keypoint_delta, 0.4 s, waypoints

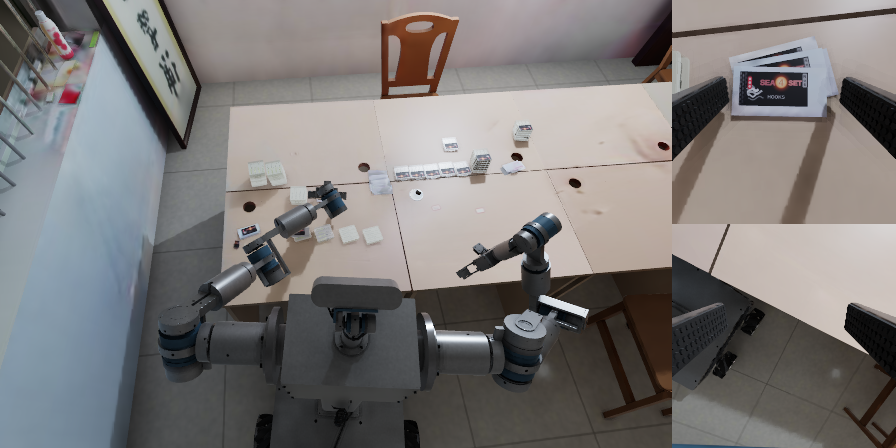R 467 1193 508, -3 97 22, 84 -9 53, 93. L -14 1375 902, 1 87 50, 100 0 -3, 90. Camera 1388, 1 87 49, 100 -2 0

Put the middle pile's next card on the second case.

R498498502500500500500500500 L498508499501501500492499500
